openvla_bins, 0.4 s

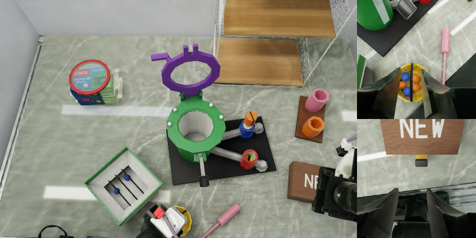R 353 205 713, 10 11 99, 98 19 -12, 43. L -4 236 723, 64 -46 62, 73 61 -30, 30. Camera 869, -3 -43 -90

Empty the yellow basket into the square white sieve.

136 131 130 126 131 132 133 128 128 128 128 128 128 90
